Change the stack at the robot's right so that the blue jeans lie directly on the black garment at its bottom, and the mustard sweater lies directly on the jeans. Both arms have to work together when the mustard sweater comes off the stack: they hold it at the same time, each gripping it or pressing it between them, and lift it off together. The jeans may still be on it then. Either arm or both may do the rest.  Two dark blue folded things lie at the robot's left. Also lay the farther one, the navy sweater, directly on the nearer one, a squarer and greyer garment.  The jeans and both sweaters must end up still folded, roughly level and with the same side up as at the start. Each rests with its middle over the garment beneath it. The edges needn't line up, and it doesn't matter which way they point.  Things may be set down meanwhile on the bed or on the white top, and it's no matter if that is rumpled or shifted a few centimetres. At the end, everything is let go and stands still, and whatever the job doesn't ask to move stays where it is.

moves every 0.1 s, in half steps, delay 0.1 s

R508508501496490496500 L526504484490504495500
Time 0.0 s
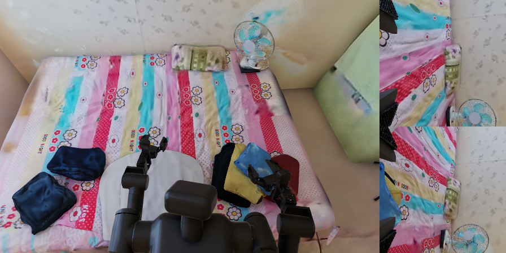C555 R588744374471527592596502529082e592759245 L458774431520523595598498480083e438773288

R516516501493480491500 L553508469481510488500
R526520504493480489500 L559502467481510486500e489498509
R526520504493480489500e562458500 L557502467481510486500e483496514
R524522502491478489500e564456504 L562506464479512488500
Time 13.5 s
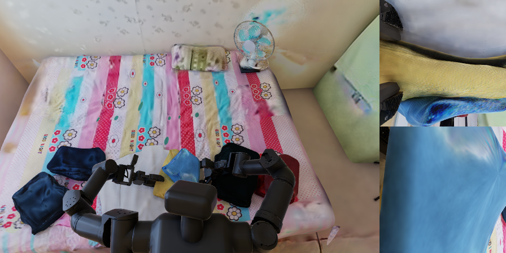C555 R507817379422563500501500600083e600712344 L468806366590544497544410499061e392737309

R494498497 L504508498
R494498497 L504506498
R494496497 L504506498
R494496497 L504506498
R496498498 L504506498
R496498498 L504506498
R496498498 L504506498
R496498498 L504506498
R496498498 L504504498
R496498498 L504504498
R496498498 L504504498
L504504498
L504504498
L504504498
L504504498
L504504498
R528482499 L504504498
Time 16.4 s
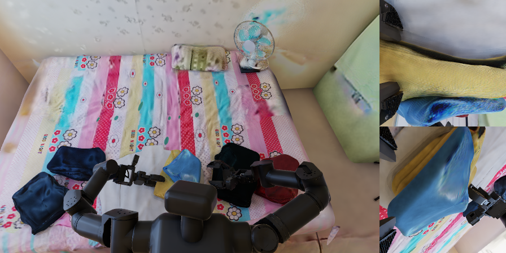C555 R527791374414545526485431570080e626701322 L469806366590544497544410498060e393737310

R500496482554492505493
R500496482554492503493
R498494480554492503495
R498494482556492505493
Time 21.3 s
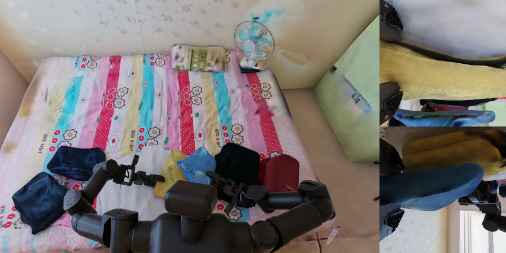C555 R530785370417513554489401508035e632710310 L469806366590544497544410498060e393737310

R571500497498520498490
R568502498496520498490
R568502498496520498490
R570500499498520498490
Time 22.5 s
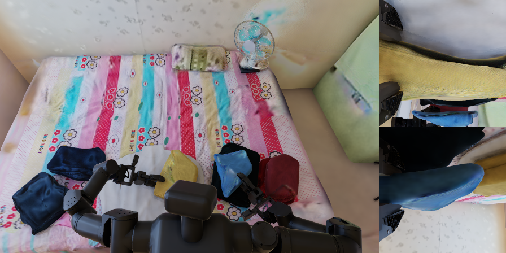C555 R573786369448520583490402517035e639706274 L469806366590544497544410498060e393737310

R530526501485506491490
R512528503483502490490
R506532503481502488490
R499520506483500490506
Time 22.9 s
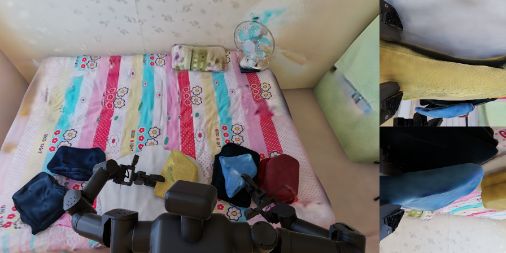C555 R579792369454533583484406529035e638705270 L469806366590544497544410498060e393737310

R499516508481500490500
R502520504477502488526
R498518502477502488524
R495512508481500490531
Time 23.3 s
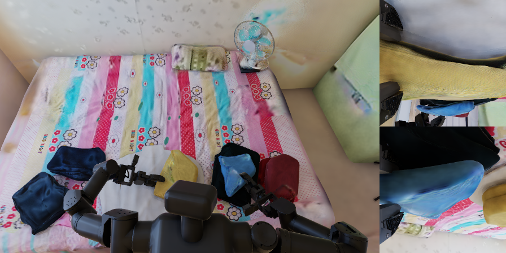C555 R578795371458548577477412541047e638705269 L469806366590544497544410498060e393737310

R495508512483500490520
R497510506485500491522
R498506500485500493515
R510502483490500495510
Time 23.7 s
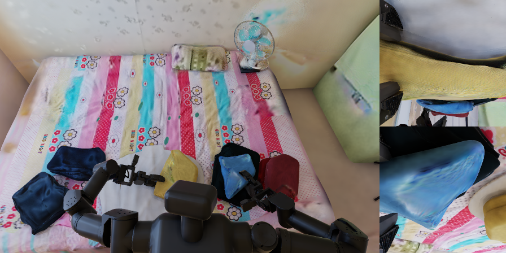C555 R578797372462560570471420552076e638704269 L469806366590544497544410498060e393737310

R517494471498500500505
R526482456496500500500
R527462452492500497500
R526438454492502495500
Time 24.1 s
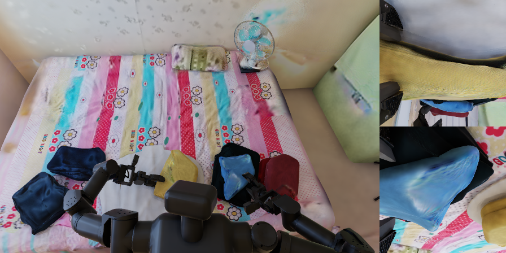C555 R582793364462564567469423556083e636702258 L469806366590544497544410498060e393737310

R524422456491500493500
R514450475494500495500
R504482496
R500504496
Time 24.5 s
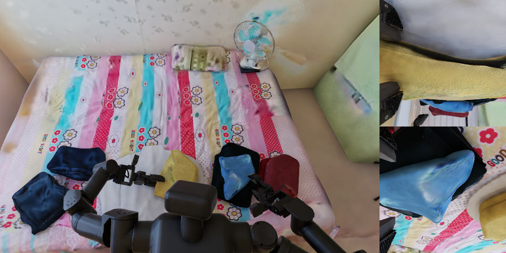C555 R585782359464566566467425558083e631699245 L469806366590544497544410498060e393737310

R503506494
R503506494
R503506494
R502506496
R502504498
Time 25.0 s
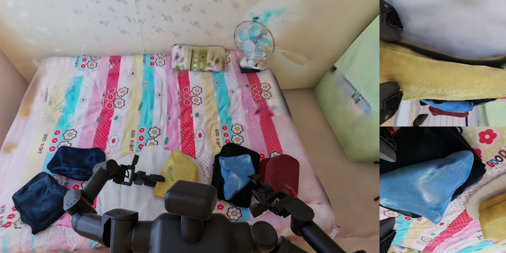C555 R585783359464567565467426558083e632699246 L469806366590544497544410498060e393737310

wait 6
R461484512481504510500
R423468527462508519500
R400446543464504521500
R402448541464506519500
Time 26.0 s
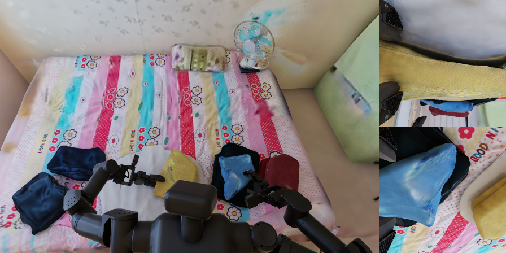C555 R576781361461576552477437574083e635701255 L469806366590544497544410498060e393737310

R404458541462506519500
R402464541462506521500
R407478546460508520500
R409488550458508520500
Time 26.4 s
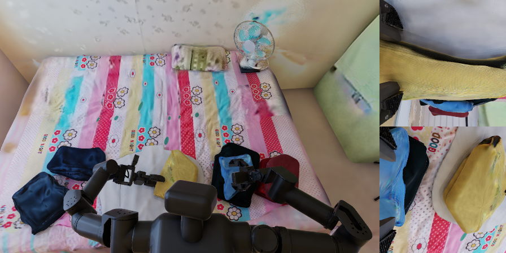C555 R554774367449581529490461592083e638701284 L469806366590544497544410498060e393737310

R413502550456510518500
R415510550456512518500
R424536541466510515500
R434560536477506512500
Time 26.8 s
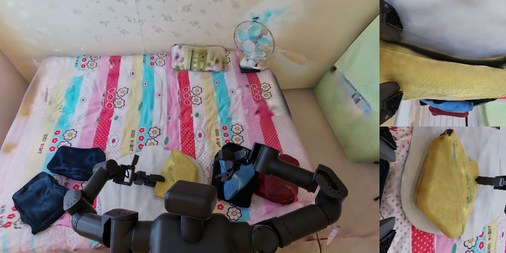C555 R533776376438578505501494600083e629697316 L469806366590544497544410498060e392737310

R454586518487504505500
R471600513 Le495490506
R476606502 Le495490506
R476606502
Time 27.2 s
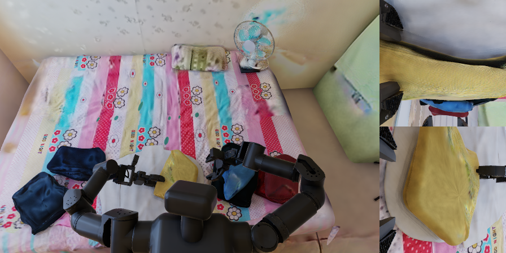C555 R524795379436577502502499600083e621704328 L469806366590544497544410498060e392737310

R474598502
R472590501
R468568503
R468552501
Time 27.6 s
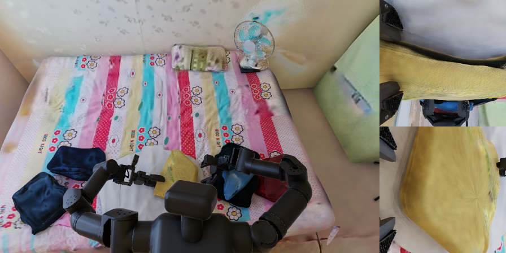C555 R518811379436577502502500600083e614712334 L469806366590544497544410498060e392736310

R466532501
R466522497
R470510495
R472504493
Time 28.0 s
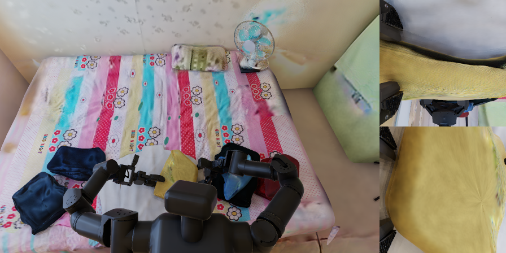C555 R512817378436577502502500600083e609716337 L469806366590544497544410498060e392736310

R484468499 L500470498
R488434499 L500440498
R487412505 L502416500
R488412503 L510406505503500492490
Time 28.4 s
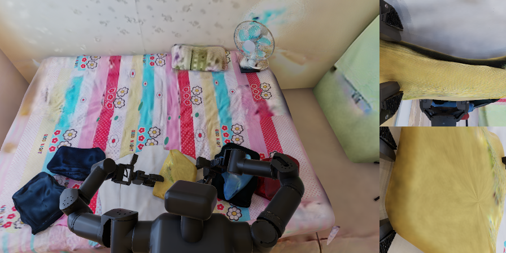C555 R510812378437578502504501600083e609713338 L467802365588547497547412499060e390733309

R490444499 L510436505503502492490
R490474499 L512464505501502494490
R492492495 L512478501
R492492497 L512480503501500494490
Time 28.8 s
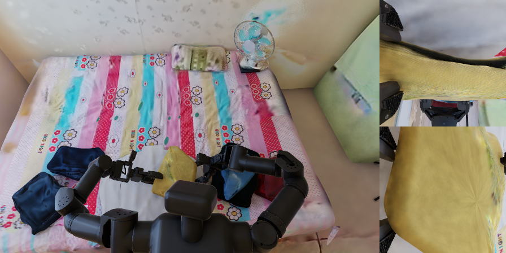C555 R510804378437577502503500600083e611709337 L467794366588547496547412498060e388730308

R492492497 L512480501501500494490
R492492497 L512480501501500494490
R494494497 L510482503501500494490
R494496497 L510486503
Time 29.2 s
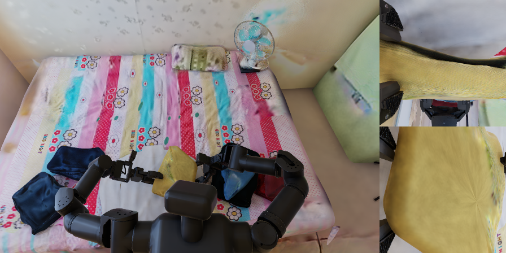C555 R510803378437577502503500600083e611709337 L467794366588547496547411498060e388730308

R492496497 L510486503
R492496497 L508488503
R492496497 L508488503
R494496497 L510488503
R494496497 L510488503
R494496497 L508488503
R494496497 L508488503
R494496497 L510488503
R494496497 L508488503
R512464499 L528456505
R532434501 L548424506
R542420504 L557412509
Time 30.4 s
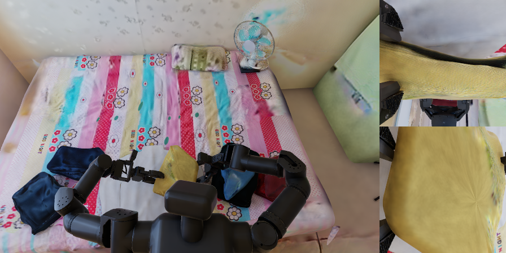C555 R513799378437577502503500600083e613707335 L470789366589546496546411499059e387729309

R546422504 L562416508
R554446501 L570438507
R558464501 L574458507
R552478501 L568470504
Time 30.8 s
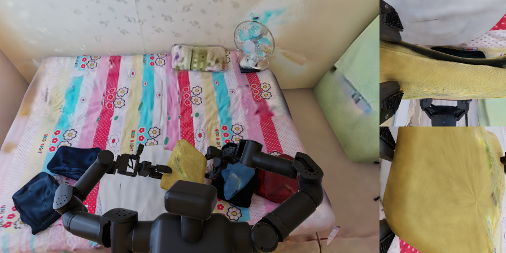C555 R525787380437577502503500600083e622700328 L482777367589546497546411499059e387728310

R554488501 L570480507
R560494502 L576486507
R560498502 L576490505
R558496501 L574488505
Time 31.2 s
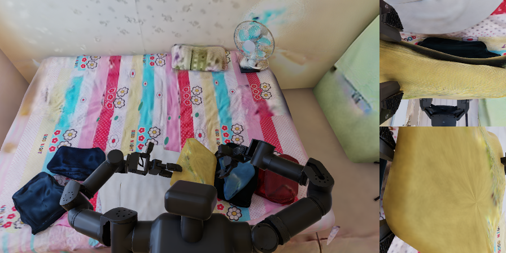C555 R538785381437577502503500600083e627699320 L495775369589546497546411498059e391731314

R562496502 L578490505
R558498503 L574490507
R558498503 L574490507
R562496502 L578488505
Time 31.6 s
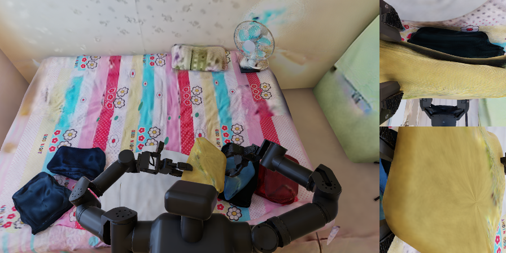C555 R551785382437577502503500600083e631699313 L509775370589546497546411498059e397736319

R560496502 L574488505
R558498503 L572490505
R562498504 L576490507
R560500502 L574490505
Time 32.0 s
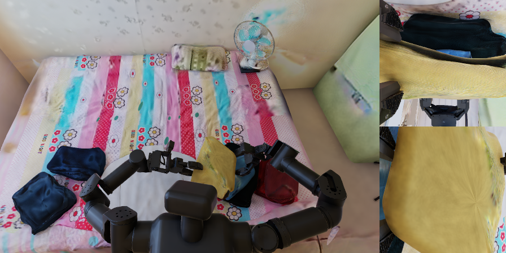C555 R567785384437577502503500600083e633700308 L525775371589546496545411498059e406741324

R558500501 L574490505e552528519
R562500502 L576490507e556528519
R558500501 L572490507
R558502501 L572490507
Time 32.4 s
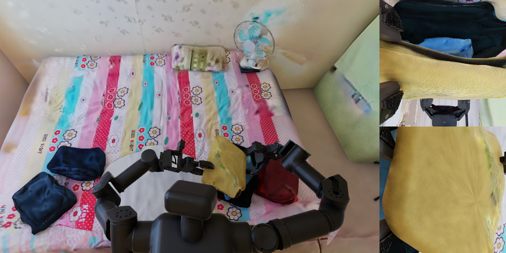C555 R579784385437577503503499600083e634700306 L537775372589546496546411498059e415746328

R564502502 L578492507
R560502502 L574490507
R552510501 L566500506
R544518500 L558506507
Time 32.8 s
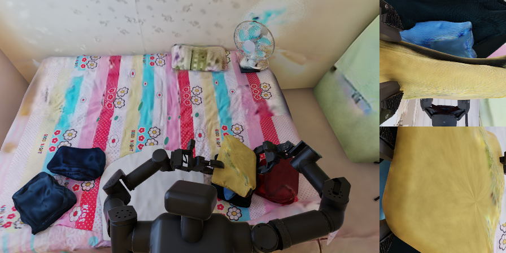C555 R593785386437577503503499600083e634701306 L550775373589545496545411498059e425748332

R536520499 L550508505
R518512500 L530500505
R500516496 L514506503
R494524495 L506512503
